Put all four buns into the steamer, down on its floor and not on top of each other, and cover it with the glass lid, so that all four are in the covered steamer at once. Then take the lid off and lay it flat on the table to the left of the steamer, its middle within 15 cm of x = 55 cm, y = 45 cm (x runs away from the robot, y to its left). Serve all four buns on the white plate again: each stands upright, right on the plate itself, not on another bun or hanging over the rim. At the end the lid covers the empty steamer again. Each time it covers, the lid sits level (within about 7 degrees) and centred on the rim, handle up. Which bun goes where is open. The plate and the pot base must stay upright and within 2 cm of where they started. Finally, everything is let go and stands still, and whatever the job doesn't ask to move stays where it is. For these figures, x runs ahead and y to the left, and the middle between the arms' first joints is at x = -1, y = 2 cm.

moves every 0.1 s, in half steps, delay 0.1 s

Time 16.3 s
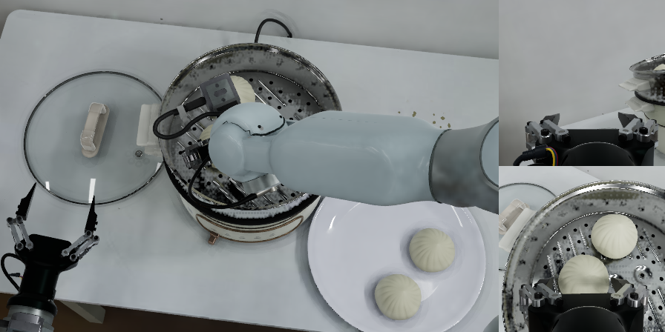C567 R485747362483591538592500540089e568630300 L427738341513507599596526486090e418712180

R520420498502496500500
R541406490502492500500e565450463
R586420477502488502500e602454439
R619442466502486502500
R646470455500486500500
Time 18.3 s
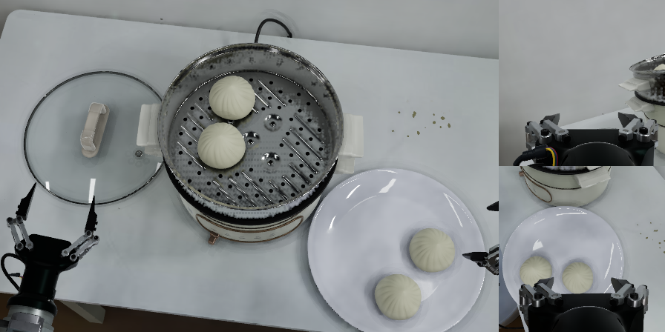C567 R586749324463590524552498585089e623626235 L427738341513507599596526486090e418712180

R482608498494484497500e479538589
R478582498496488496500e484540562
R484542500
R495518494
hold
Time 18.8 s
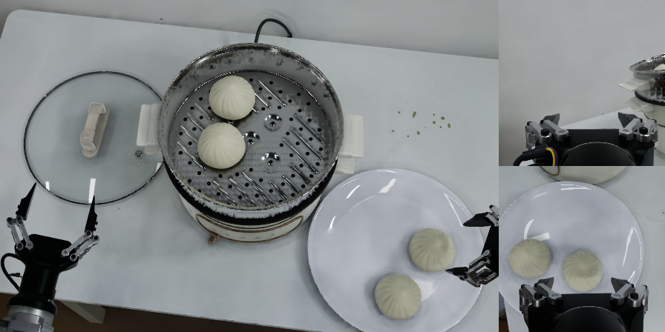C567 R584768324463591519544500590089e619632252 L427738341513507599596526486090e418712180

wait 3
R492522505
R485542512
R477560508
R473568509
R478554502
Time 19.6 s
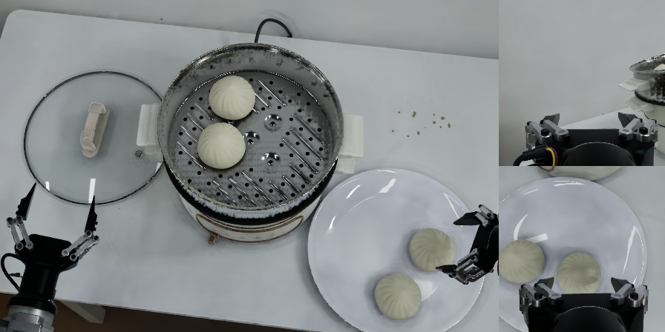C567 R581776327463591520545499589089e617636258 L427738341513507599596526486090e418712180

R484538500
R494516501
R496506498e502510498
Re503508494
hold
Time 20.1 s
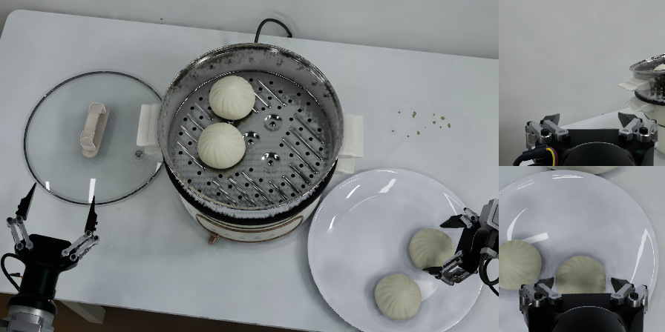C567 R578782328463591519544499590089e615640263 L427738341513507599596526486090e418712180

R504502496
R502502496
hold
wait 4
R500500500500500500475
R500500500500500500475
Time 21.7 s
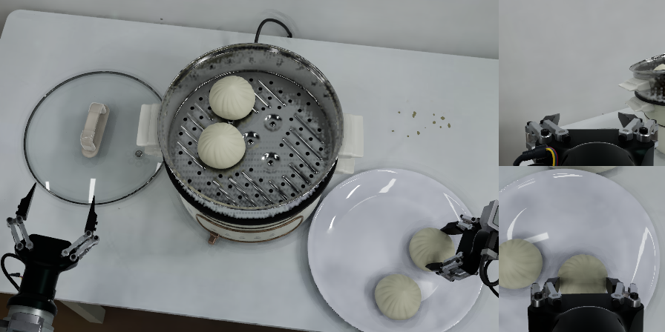C567 R578782327463591518544500590069e615640261 L427738341513507599596526486090e418712180

R499412506502508502500
R499384506500514502500
R484362518502518502500
R473358529504522502500e531478406
R450364539506522503500e521490430
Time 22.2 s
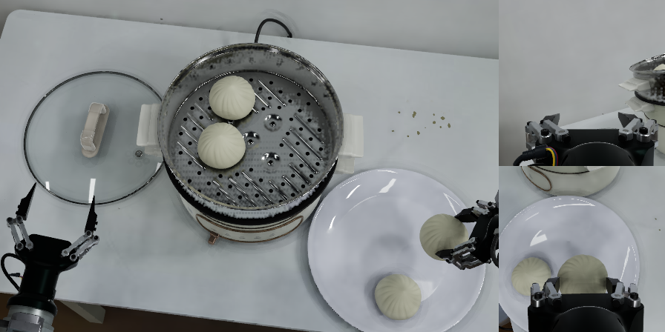C567 R577759327466592520553501585069e620630249 L427738341513507599596526486090e418712180

R437372551506522503500
R418390559504518502500
R406402568506518501500
R394422569504516502500
R388436570502516500500
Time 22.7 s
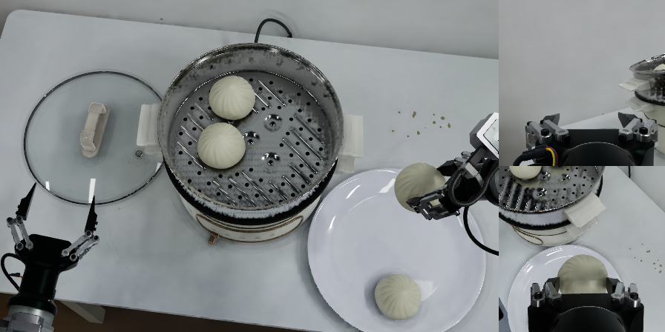C567 R560732340470591529570500571069e620625247 L427738341513507599596526486090e418712180

R383456572500516500500
R377468573500516500500e429456612
R381482572500516498500e415460615
R379486575502514496500
R379508575502516498500
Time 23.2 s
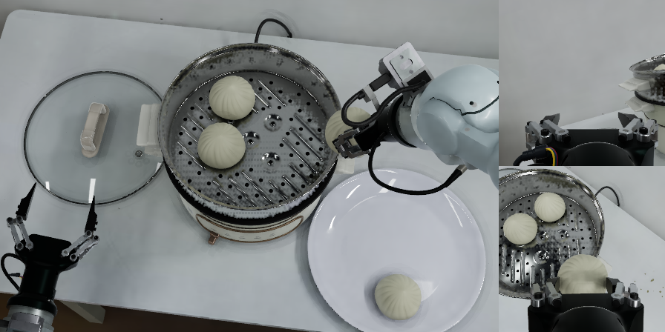C567 R534722359476591534583501556069e605618270 L427738341513507599596526486090e418712180

R377528573500516500500
R403568552498516498500e395516593
R425596538500516498500e403530578
R465606514498512496500
R486600497498506498500
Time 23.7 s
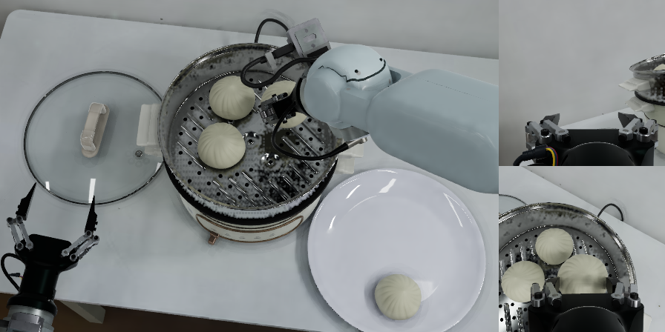C567 R511735374482590539591500542069e584621291 L427738341513507599596526486090e418712180

R500570496
R502548496
R500520502500500500521e485500508
R500508500500500500521e488492505
R502498502500500498516
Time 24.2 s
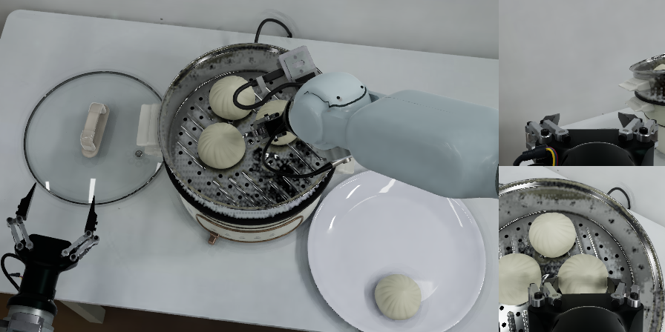C567 R510748373482591538591501541079e579628295 L427738341513507599596526486090e418712180

hold
hold
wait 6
R500478500
R500454500
R506418495502494500500
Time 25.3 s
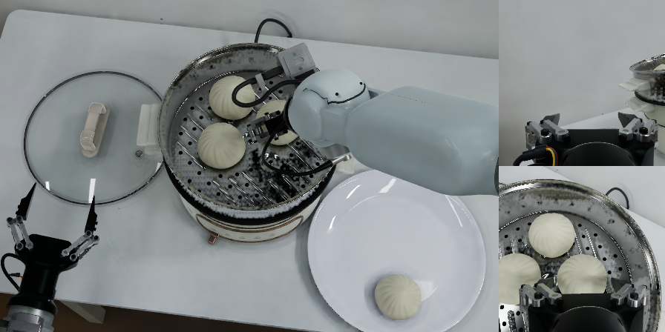C567 R510745373483591538591500540089e580625294 L427738341513507599596526486090e418712180

R513396489502490502500
R543408463502482502500
R570430437502474502500e572430422
R596470414500474502500e581444409
R605488409502474500500
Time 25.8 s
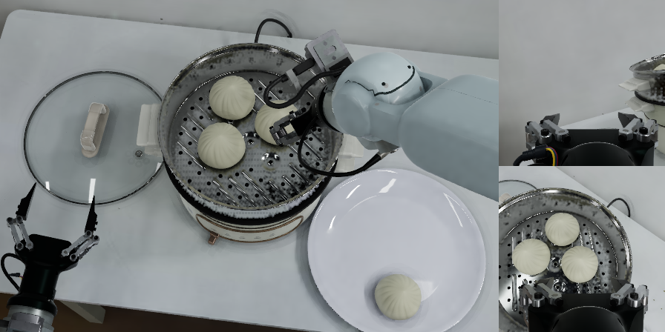C567 R519727363477591535583500556089e591612282 L427738341513507599596526486090e418712180

R605508403500474500500
R601518403498474502500
R599526403498474502500e563496407
R599530403500474502500e553498408
R599536403498472500500
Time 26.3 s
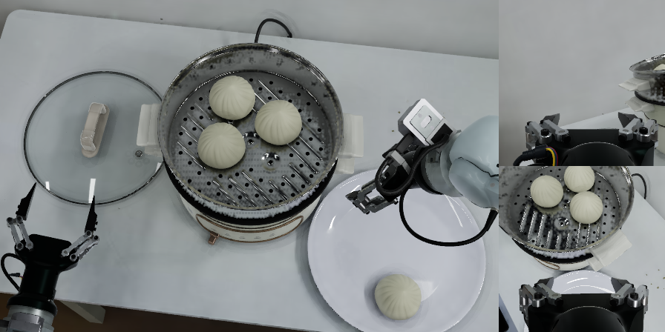C567 R544731339469591528565499576089e609609260 L427738341513507599596526486090e418712180

R595540404498474502500
R589548406500474502500
R585556405498474502500
R573572410498474502500e534548440
R566584419500474502500e528554461
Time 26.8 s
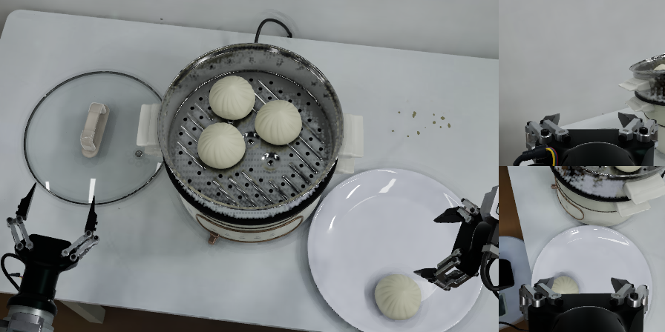C567 R566743315462591518541499591089e618614243 L427738341513507599596526486090e418712180

R528602439498476502500
R502614458496478500500
R481594476496480498500
R478574484496484498500
R481536494498490500500
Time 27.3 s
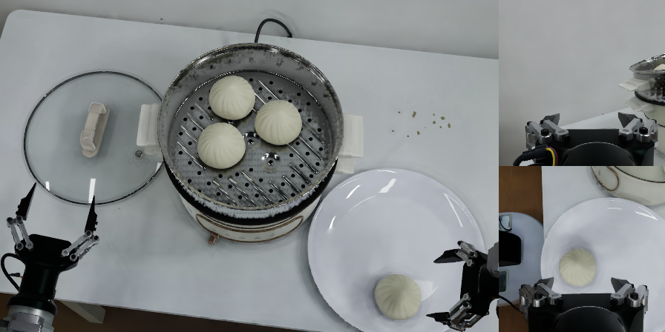C567 R570765306459591511523499597089e619623248 L427738341513507599596526486090e418712180

R493514495
hold
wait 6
R488520501
R476540502
R470558499
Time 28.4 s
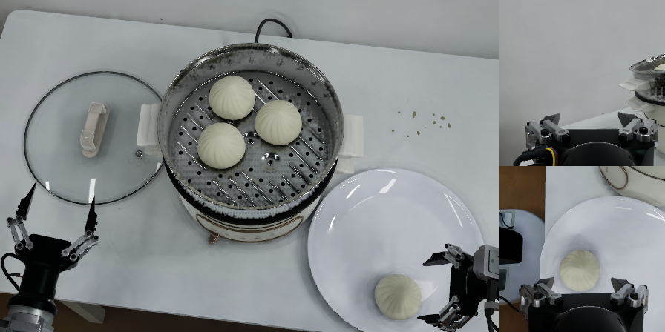C567 R567770306459591509520499598089e617627255 L427738341513507599596526486090e418712180

R468566499
R476552498
R483536496
R492516501
R498506500
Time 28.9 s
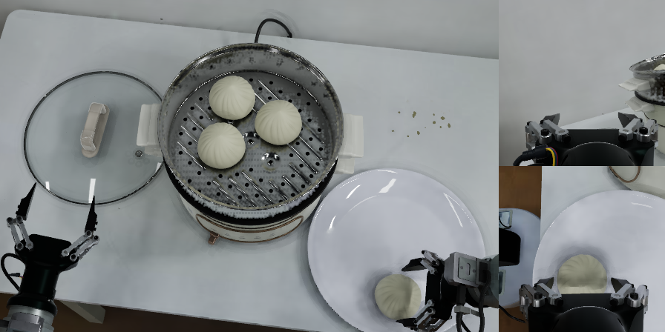C567 R561782306459591508519500598089e613634264 L427738341513507599596526486090e418712180

Re503506494
hold
hold
hold
hold
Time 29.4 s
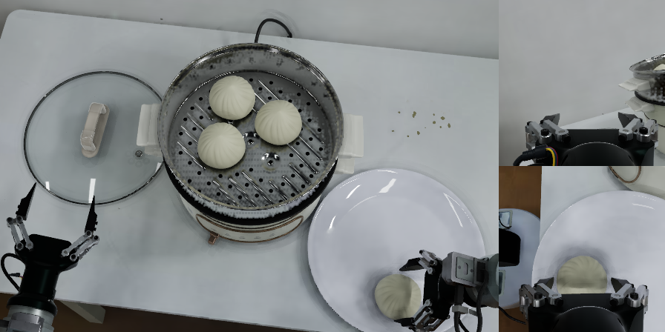C567 R561782306459591508519500598089e613635264 L427738341513507599596526486090e418712180

R502502498498500500475
R502500498500500500475
R500500500500500500482
R498500500500500500494
R498500500500500500495
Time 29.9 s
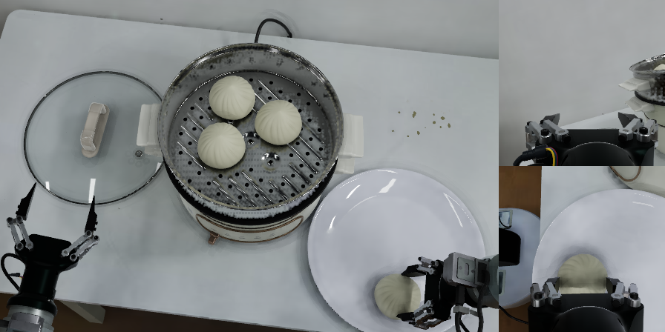C567 R561782306459591508520500598069e614634263 L427738341513507599596526486090e418712180

R498500500500500500495
R498500500500500500495
R498474500500500500505
R498450500
R499406506502512500500
R499378508502524500500
R480358522504530504500e545466369
R471352531504532504500e539488367
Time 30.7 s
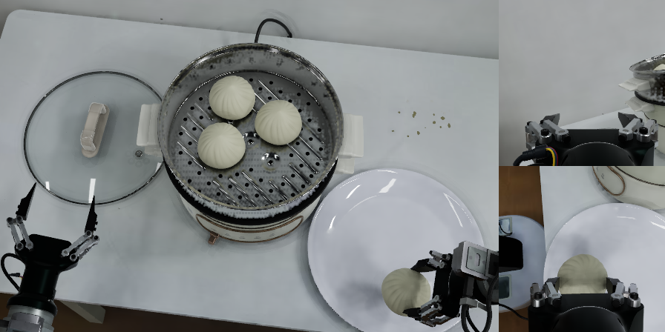C567 R561764305462592510530501596069e618625251 L427738341513507599596526486090e418712180

R447356550507534505500
R434364561507532505500
R419384569506530503500
R409400576506530501500
R395426575502528500500
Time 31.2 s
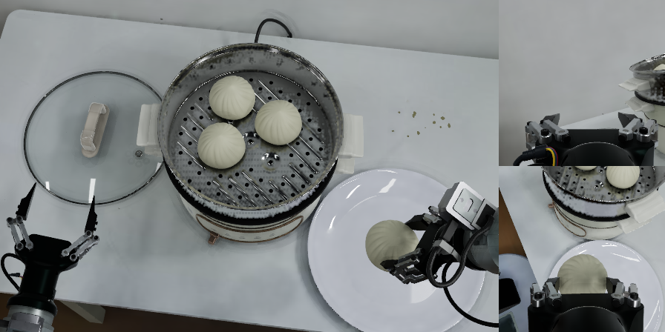C567 R548733318466591524559501581069e621620239 L427738341513507599596526486090e418712180

R389446578502526498500e438442621
R383468578500524498500e416442637
R384480582502526496500
R384504582502526496500
R381524578500526498500
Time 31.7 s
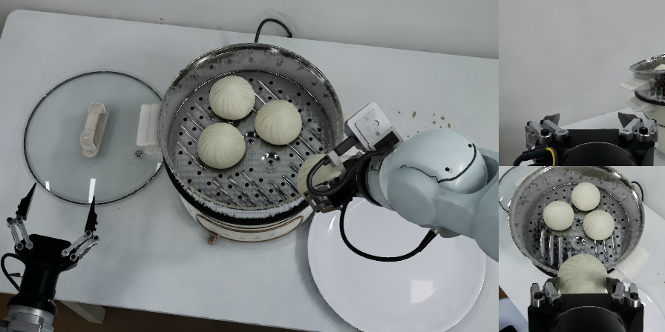C567 R522722339474591534580500560069e605611266 L427738341513507599596526486090e418712180

R408568560500526498500e389520618
R430602541500524498500e406552600
R465612512496516498500
R484598498496510500500
R498566498
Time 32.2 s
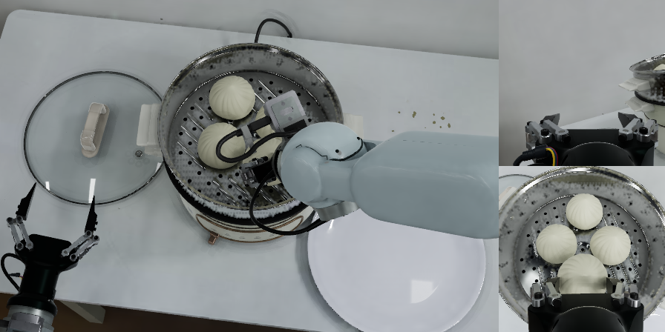C567 R505739351482590539591500542069e584618290 L427738341513507599596526486090e418712180

R502546496
R502520502502500498521
R502508500500500498521e504512500
R502502502500500500516e508510497
hold
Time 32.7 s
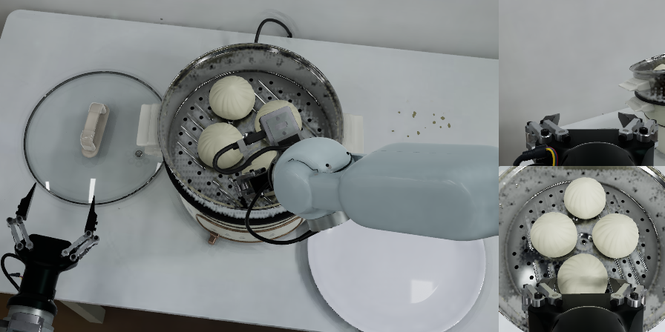C567 R505747350483591538591500541087e582624293 L427738341513507599596526486090e418712180

R502500504
R502498504
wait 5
R500474500 L499506512492506499500
R500450500 L501512526482510500500
R514408503 L495512551470518503492e396508561
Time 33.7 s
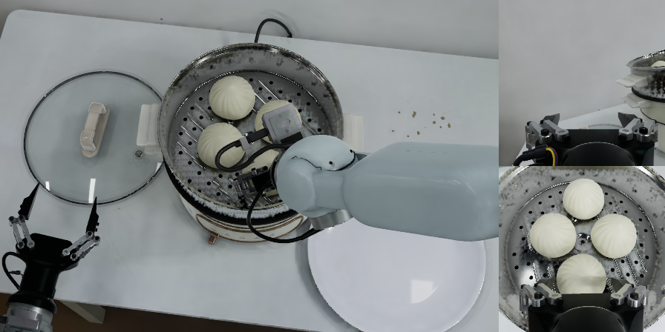C567 R505745350483591538592500540089e585622291 L427741342515513598595524482090e414713183

R532382501 L499518564460524502492e375512593
R573384503e578448420 L502522578454524507487
R606400499e592462400 L499528585450516507491
R632426495 L497530589451504509488
R642440496 L497534589449494509492
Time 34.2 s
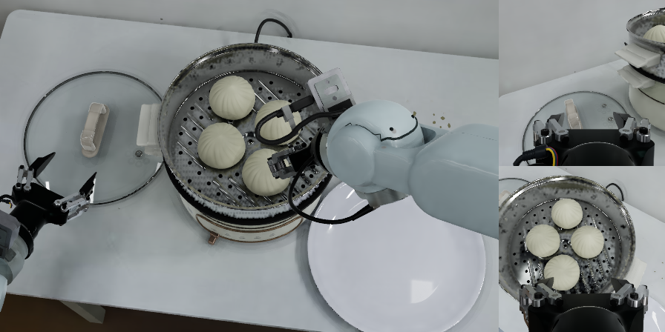C567 R521721349483591537591500542089e598612275 L426751358528553580590514460075e391715209

R648458491 L505532586450484507489
R648466491e565502387 L477568573435474517492e307258797
R628498491e545504413 L448592566424460520490e380256804
R612522495 L406600566416446527493e447270789
R564548494 L373586559425444530494e484304737
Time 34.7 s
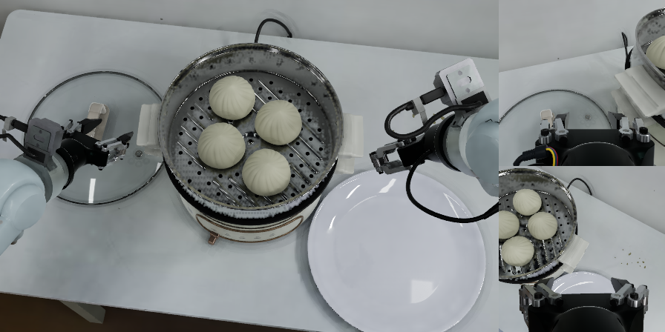C567 R553715347483591538591500542089e614611251 L442754374530571564592496461060e368697252

R528558495 L361564556437446529500e509336686
R503542492e490488517 L374530545460460526500e510382618
R501520492e489482511 L415500535486480518500e506434556
L472494517499496506500
hold
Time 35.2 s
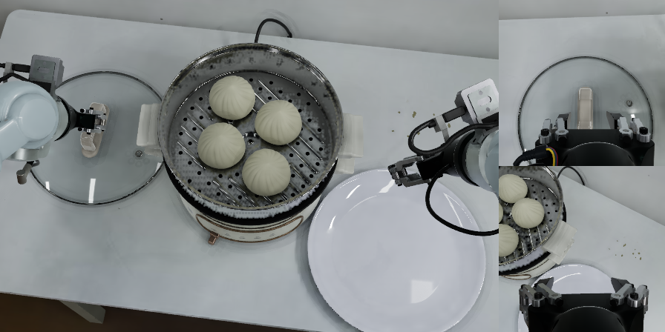C567 R559723346483591538592500540089e615613250 L426764382506590542599500486057e368674281

hold
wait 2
L496518502500502500500
L494534503500506500500
L493548507
L497552514498502502500e519492526
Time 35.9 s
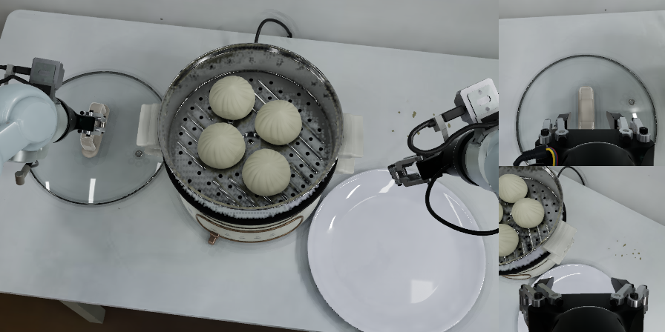C567 R559723346483591538592500540089e615613250 L425768383508590542599500483057e369674282

L501540514e517482530
L495524513
L495510509
L500504502
hold
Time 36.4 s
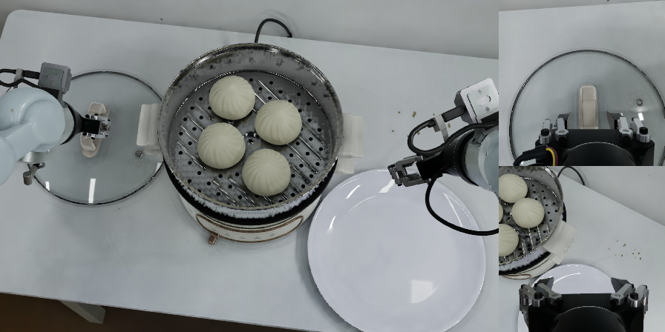C567 R559723346483591538592500540089e615613250 L425775385507591541598500483057e372673286

hold
L500500500502500500460
L500500500502500500460
L500502498500500500460
L498502498500500500473
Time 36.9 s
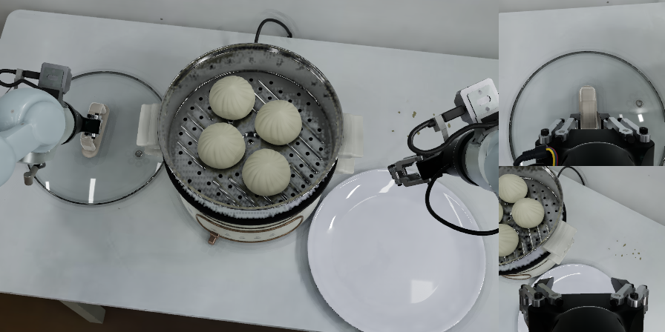C567 R559723346483591538592500540089e615613250 L425775386507590542598500483023e372673286

L500502498500500500480
L500502498500500500480
L500502500500500500480
L494478501
L490456501
L467416515502504500490
L451382531504510498490e463408496
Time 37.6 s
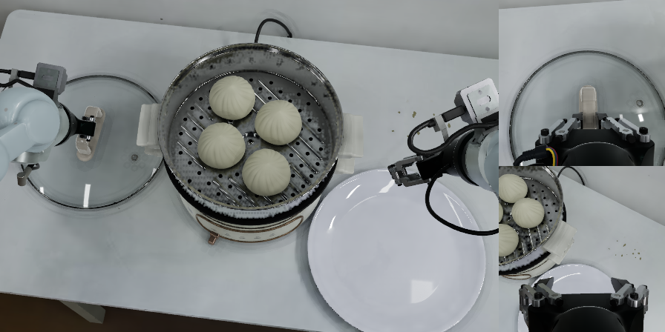C567 R559723346483591538592500540089e615613250 L423772383507592539598500481020e370669285

L430366541506512497490e464362504
L418366541506512501490
L417368537506512503490
L419364536504512504490
L452366527504512504490e514360497
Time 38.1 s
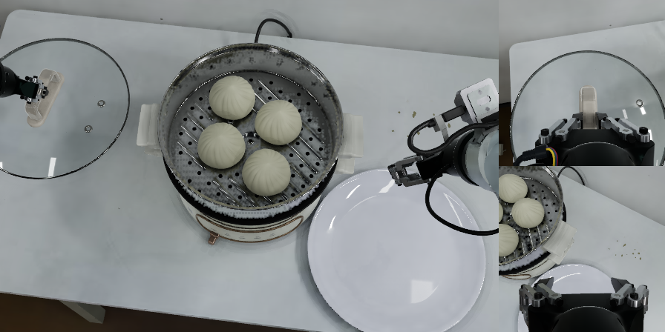C567 R559723346483591538592500540089e615613250 L407744388514591538595498470020e363640284

L482364522506510503490
L549382503506514501490
L589400489504514502490
L622426477502516500490e539426508
L628440477504516500490
